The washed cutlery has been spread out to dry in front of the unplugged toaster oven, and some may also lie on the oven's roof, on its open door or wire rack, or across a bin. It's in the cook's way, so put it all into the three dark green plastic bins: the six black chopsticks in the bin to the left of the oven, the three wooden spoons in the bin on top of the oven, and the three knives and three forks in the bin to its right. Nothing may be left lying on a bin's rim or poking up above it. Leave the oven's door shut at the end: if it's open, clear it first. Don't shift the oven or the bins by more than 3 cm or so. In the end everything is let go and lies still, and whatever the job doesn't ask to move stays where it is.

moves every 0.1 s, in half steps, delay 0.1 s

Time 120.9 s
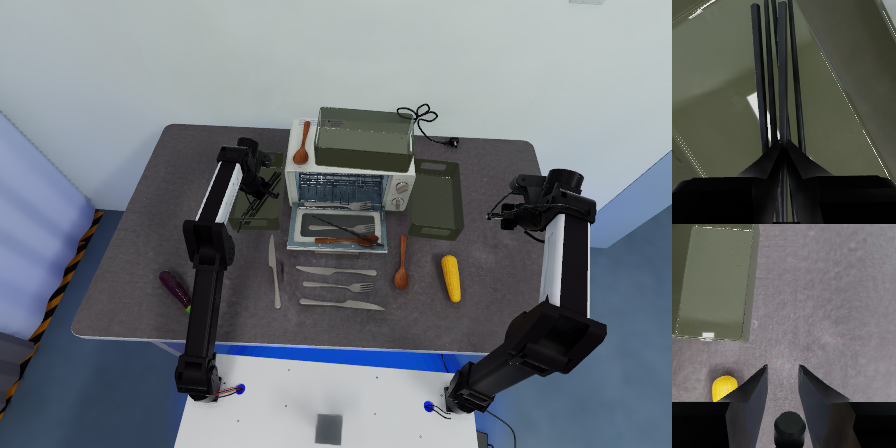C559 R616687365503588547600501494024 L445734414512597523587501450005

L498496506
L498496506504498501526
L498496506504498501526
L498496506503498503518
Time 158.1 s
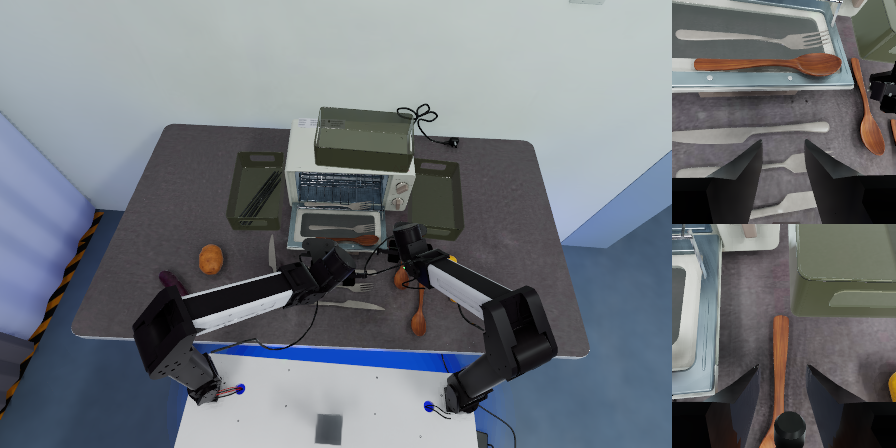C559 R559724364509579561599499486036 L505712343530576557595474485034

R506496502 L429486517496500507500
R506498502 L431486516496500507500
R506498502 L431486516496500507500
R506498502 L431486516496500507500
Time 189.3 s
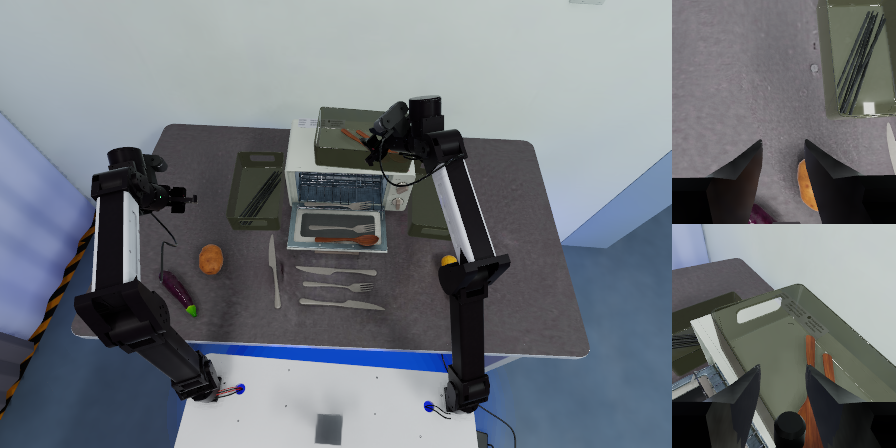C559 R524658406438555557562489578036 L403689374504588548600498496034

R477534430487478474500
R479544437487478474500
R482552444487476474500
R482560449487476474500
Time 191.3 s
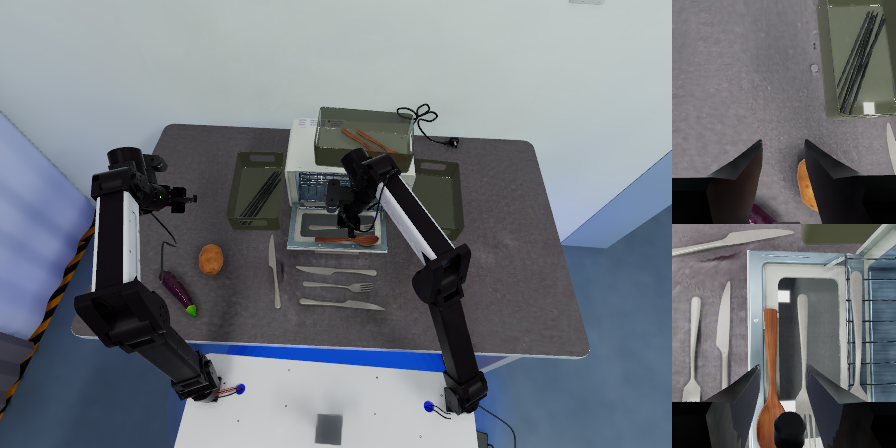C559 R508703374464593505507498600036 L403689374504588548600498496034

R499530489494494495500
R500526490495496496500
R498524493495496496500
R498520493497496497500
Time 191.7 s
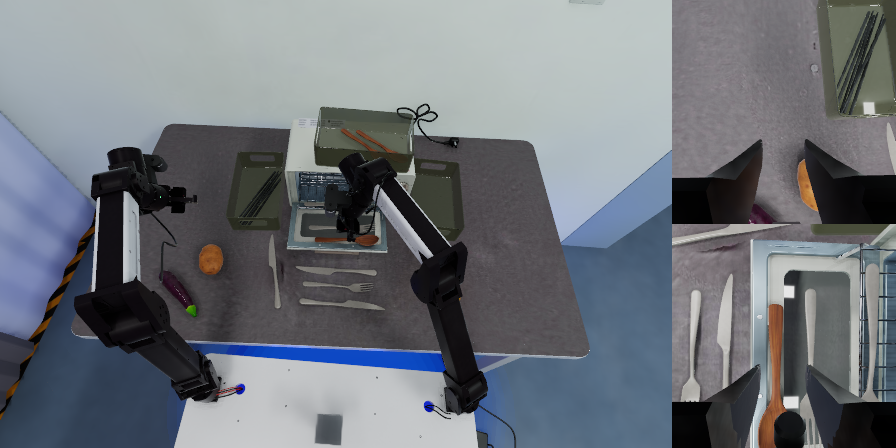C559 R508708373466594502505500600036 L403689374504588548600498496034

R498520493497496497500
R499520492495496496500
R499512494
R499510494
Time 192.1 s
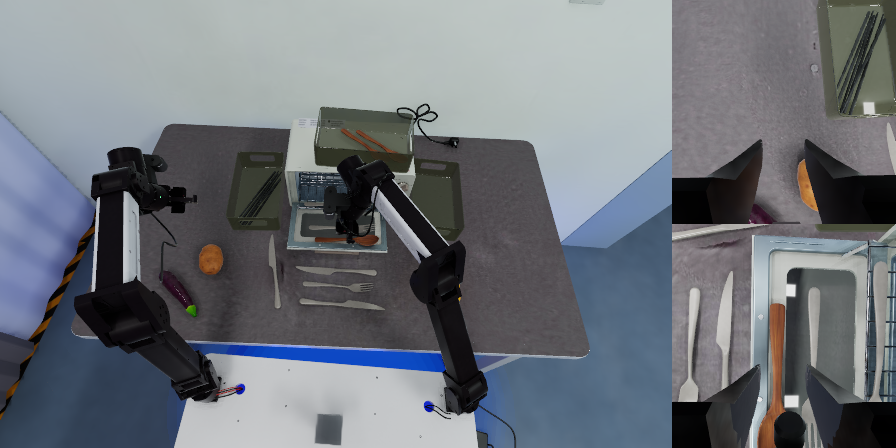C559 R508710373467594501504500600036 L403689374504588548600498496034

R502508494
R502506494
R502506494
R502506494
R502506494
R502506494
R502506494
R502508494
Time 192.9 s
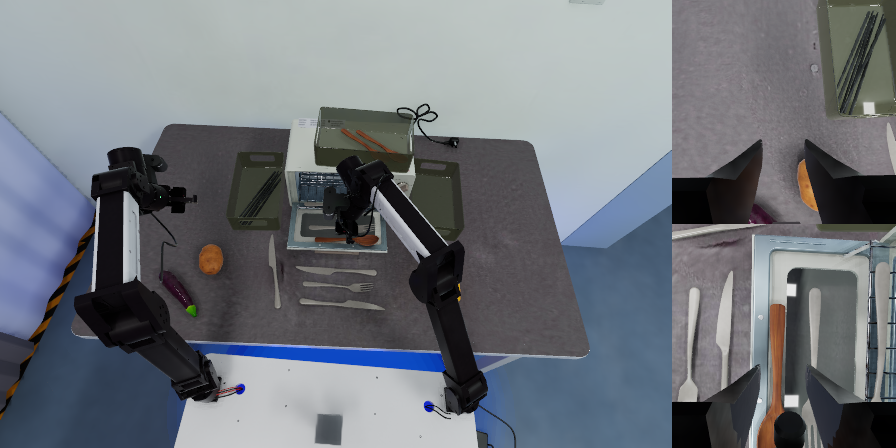C559 R508710373467594501503500600036 L403689374504588548600498496034

R501506496
R501504496
R501504496
R501504496
R501504496
R501504496
R500504497
R500504497
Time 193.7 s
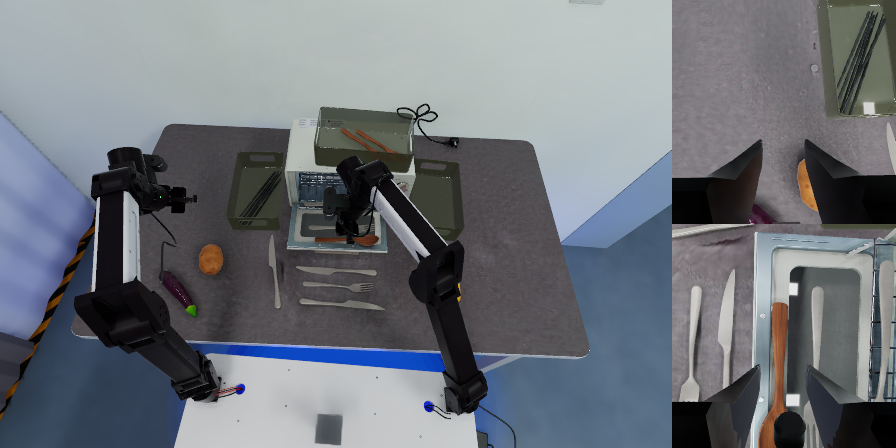C559 R508710372468595500503501600036 L403689374504588548600498496034

hold
hold
hold
R500522497500498500492
R501538496500498500492
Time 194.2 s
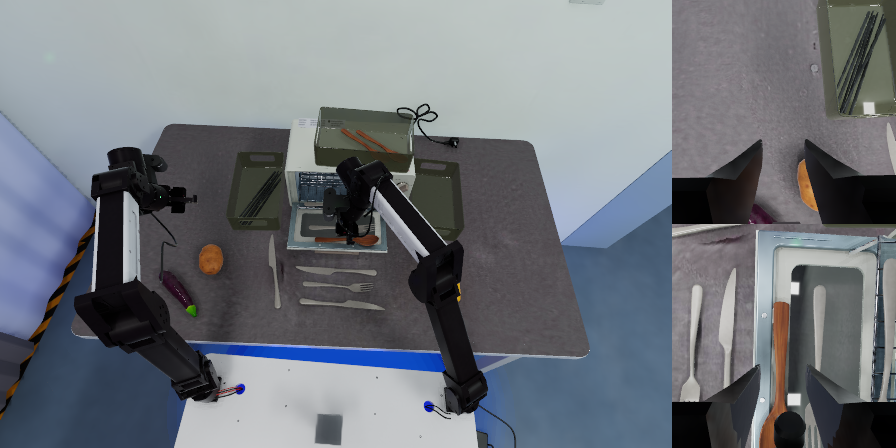C559 R508712372468595499503502600035 L403689374504588548600498496034

R500534500502500501495
R496522505
R496516505
R497518503
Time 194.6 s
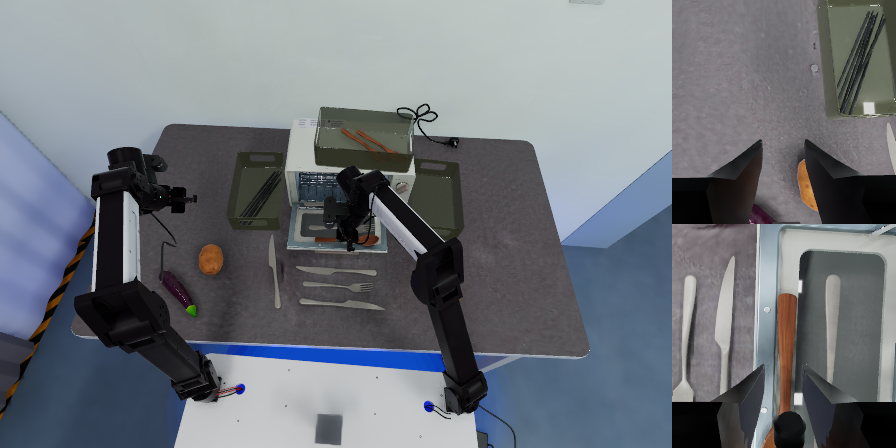C559 R508719371468595498502503600029 L403689374504588548600498496034

R497514503
R499510504
R499508504
R497510503
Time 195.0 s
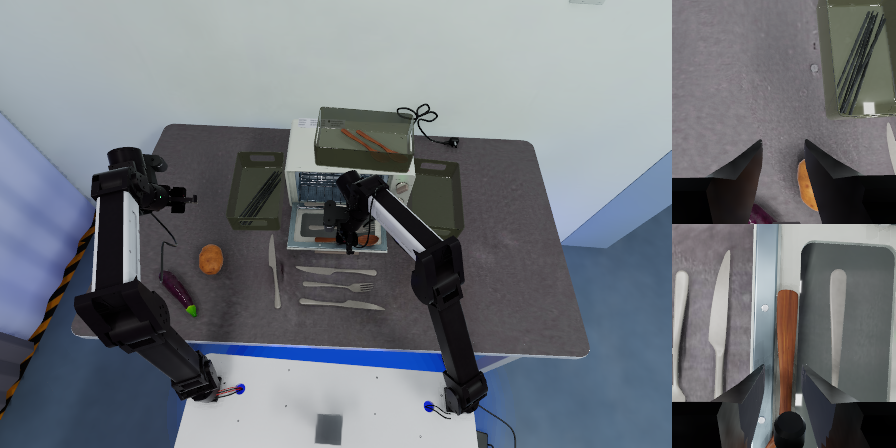C559 R508723371468595498502502600029 L403689374504588548600498496034

R497510503
R499508504
R499508504
R500508503
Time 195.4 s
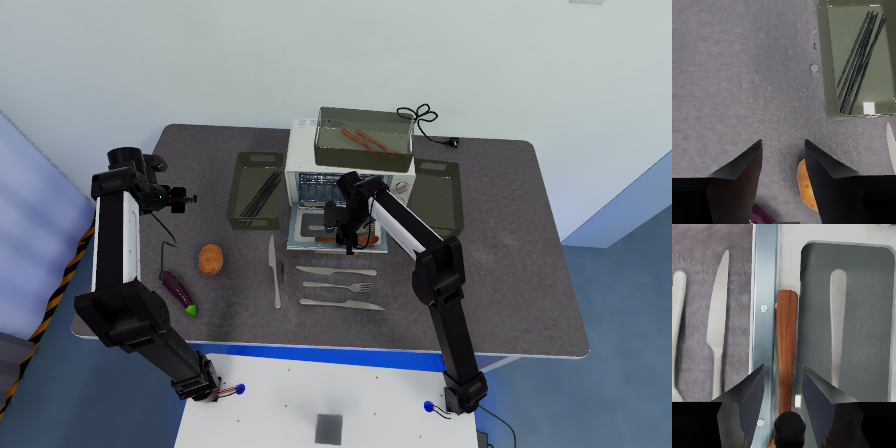C559 R508723371468595499502502600029 L403689374504588548600498496034

R500508503
R500508503
R500508503
R500508503
R500506503
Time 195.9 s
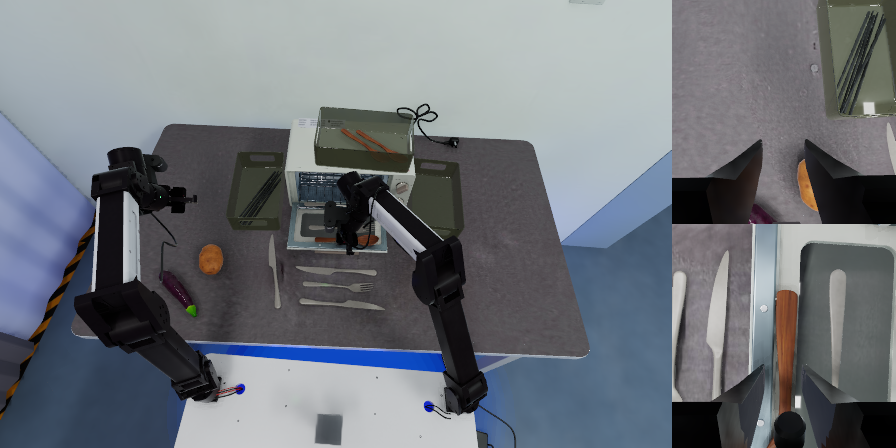C559 R508723371467594499502502600029 L403689374504588548600498496034

R500506503
R502506501
R502506501
R502506501
R502506501
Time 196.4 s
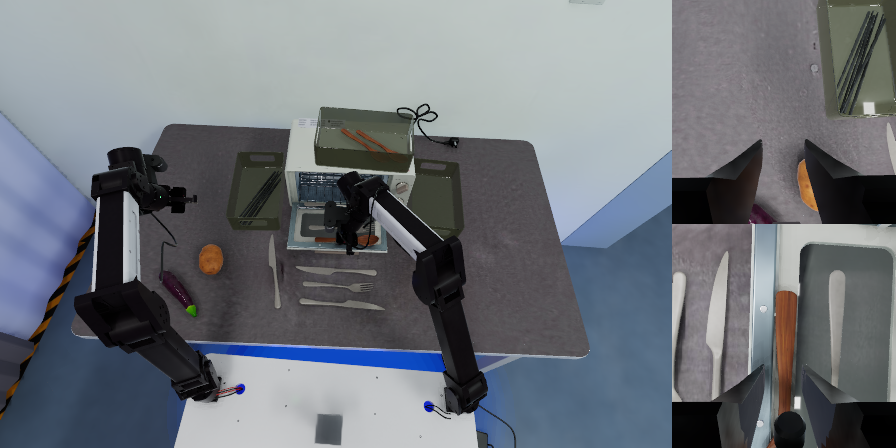C559 R508723371467594499502501600029 L403689374504588548600498496034

R495504509501500511492
R492502516502500523492
R492502516502500523495
R490502512503500525500
R483496505501498534500
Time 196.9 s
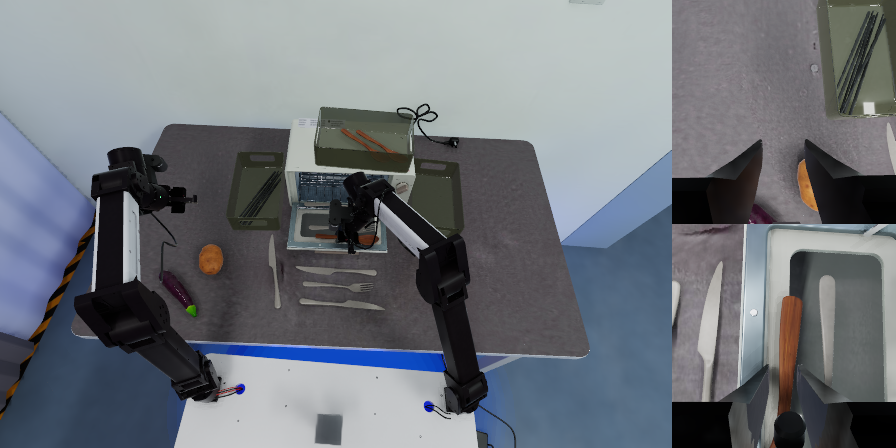C559 R507724373454589500503502600022 L403689374504588548600498496034

R482496503502498530500
R484500500501498527500
R486504499501498524500
R491504498499500517500
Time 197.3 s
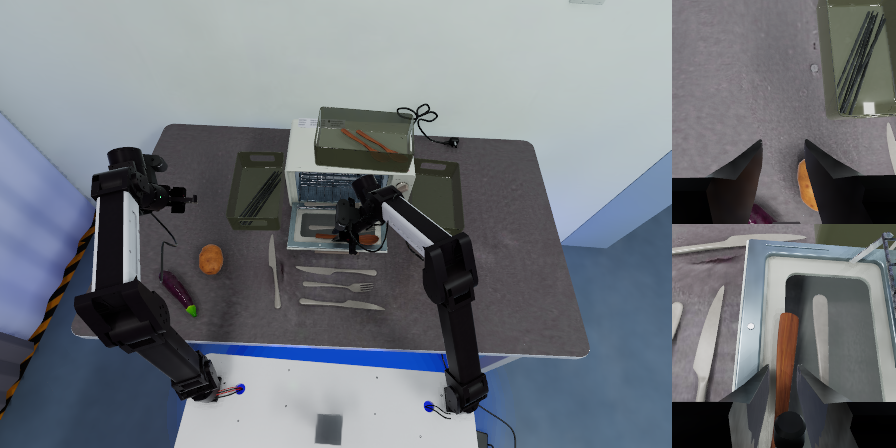C559 R504724374437578501502501600022 L403689374504588548600498496034

R497504497
R501504496
R504504495
R504504495
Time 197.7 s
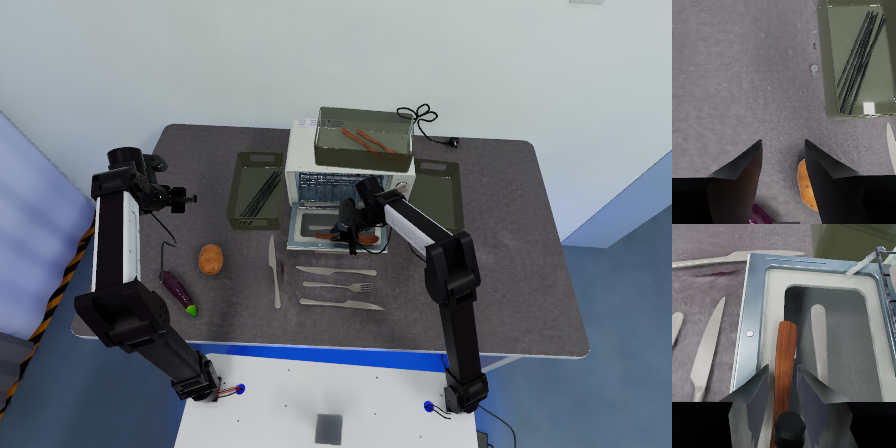C559 R503724374434575501502501600022 L403689374504588548600498496034

R504504495
R504504495
R504504495
R504504495
R504504495
R503504497
R503504497
R503504497
R503504497
R503504497
R503504497
R503504497
R503502497
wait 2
R503502497498500499479
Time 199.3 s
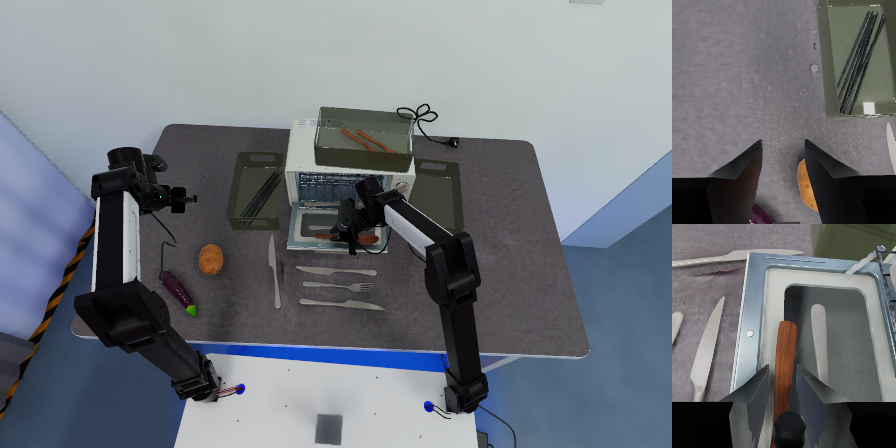C559 R503724374435576501502500600022 L403689374504588548600498496034

R501504498498500499479
R502502504501500498487
R503502505501500498488
R503502505501500498488
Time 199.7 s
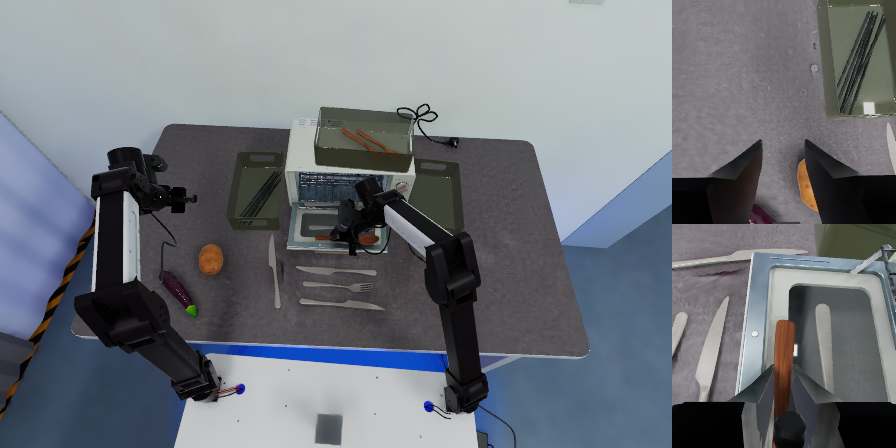C559 R503724373435576500502502600014 L403689374504588548600498496034

R502486504
R502470504
R502434504
R498400506
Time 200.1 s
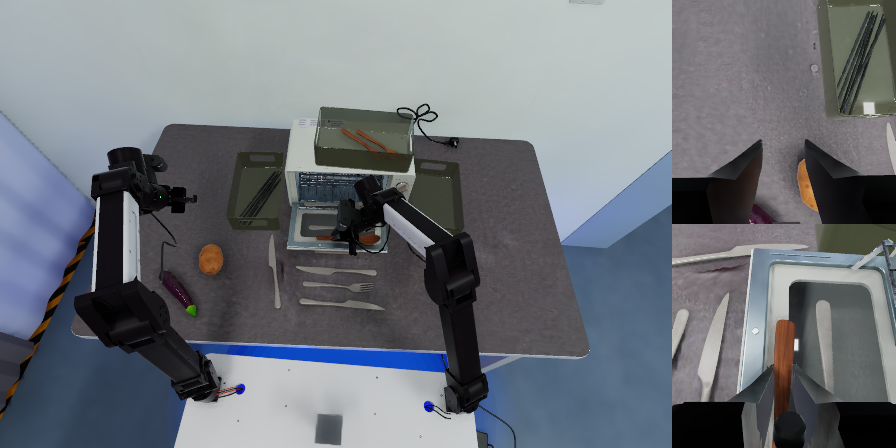C559 R504723373438579499503503600014 L403689374504588548600498496034

R491412508505498509490
R491444505507498511490
R491474505504498511490
R489476507504498511490
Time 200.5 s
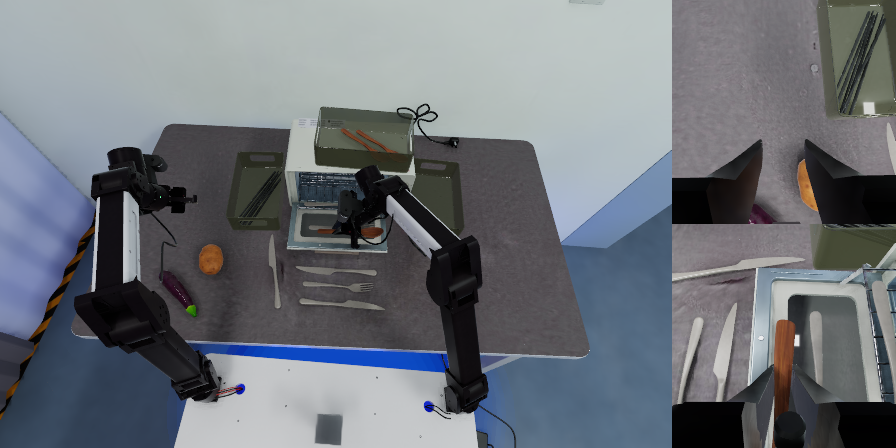C559 R505714373440580499503504600014 L403689374504588548600498496034

R488474508506498512490
R488474508506498512490
R488474508506498512490
R488472508506498512490
R488472508506498512490
R488472508506498512490
R488472508506498512490
R488472508506498512490
R489476507505498509490
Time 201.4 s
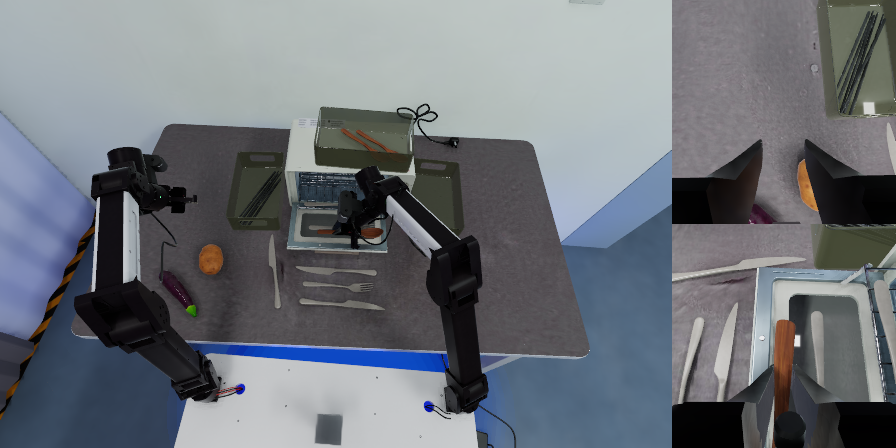C559 R505713373438579499503503600014 L403689374504588548600498496034

R492482506505498507490
R496490502
R496494502
R497494500
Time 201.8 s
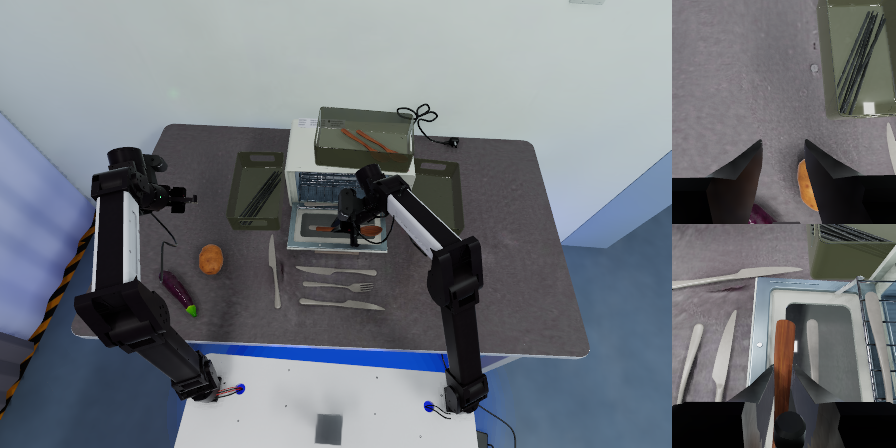C559 R504712373437577500502502600014 L403689374504588548600498496034

R497494500
R497496500
R497496500
R497496500
R497496500
R497496500
R497494500
R497496500
R497496500
R502480504502502504490
R506466508503504505490
R518432512507514511490
R529408516512524517490
R532396518515530523490
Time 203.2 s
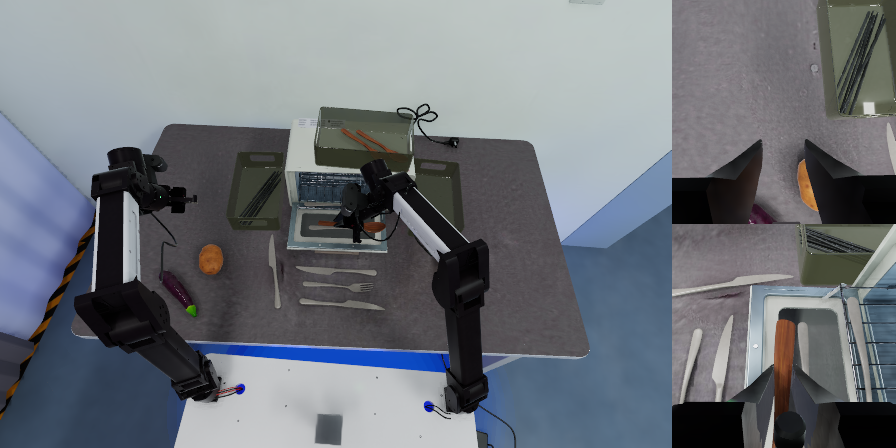C559 R507704375434575506508499600014 L403689374504588548600498496034

R532398521517532524490
R531406522515534523490
R531408522515534523490
R532412524518536522490
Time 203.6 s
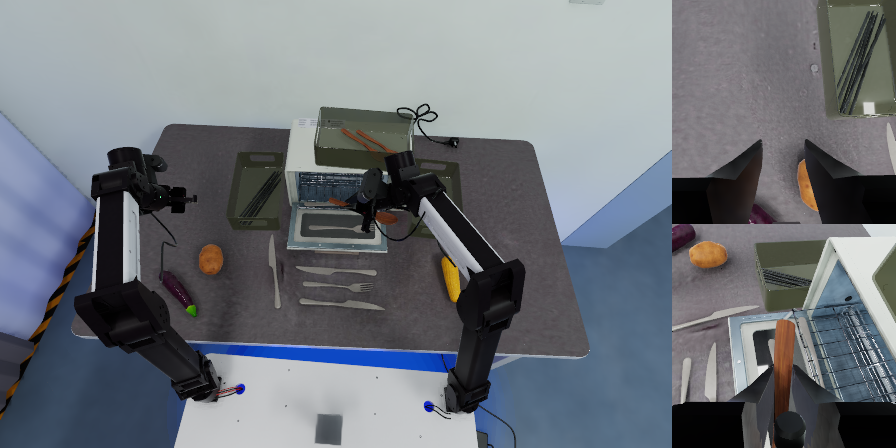C559 R514683378428563530531491595014 L403689374504588548600498496034

R534414525519536521490
R533412529519536521490
R534412531518536522490
R535414533518538522490
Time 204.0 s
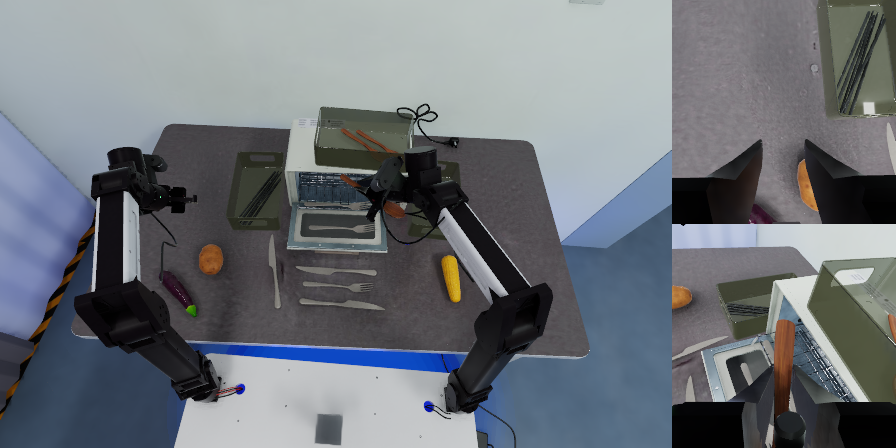C559 R521668382430549552552486584014 L403689374504588548600498496034

R536416538519538521490
R535416546519536521490
R535418552519536521490
R530428558516530518490
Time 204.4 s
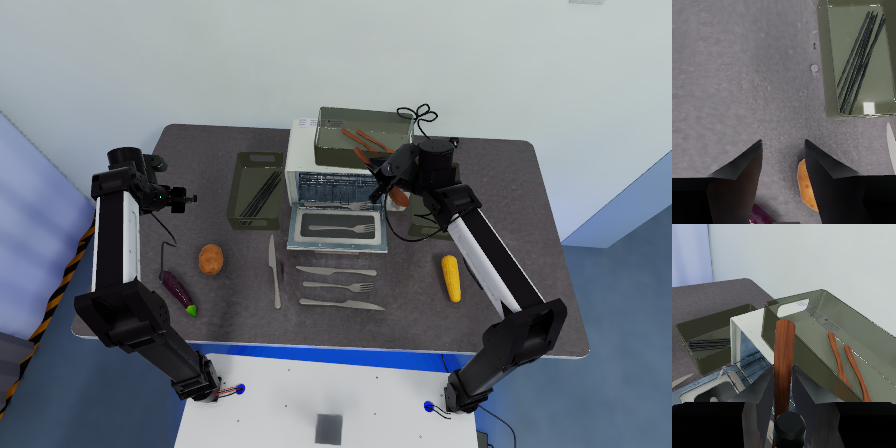C559 R527654388438535570571485569014 L403689374504588548600498496034

R526436563514524514490
R524454569510516510490
R520462570508512506490
R516470572505508504490
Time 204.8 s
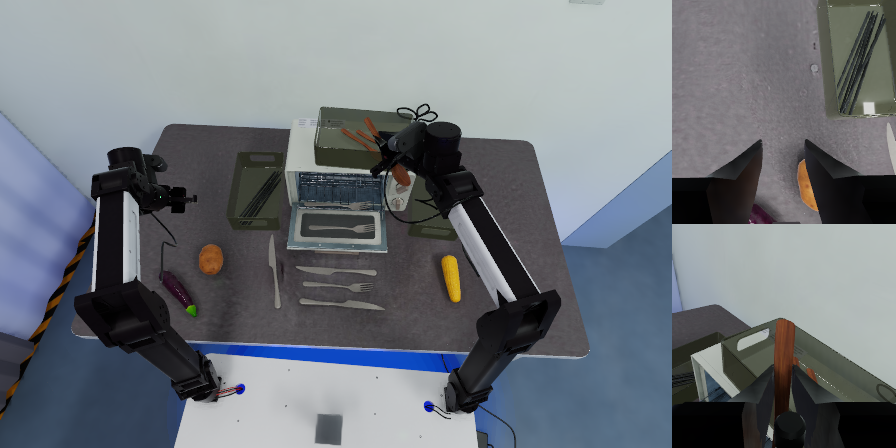C559 R531644400444525579578486560013 L403689374504588548600498496034

R513476573
R510486573
R507494573
R504512571499498502490
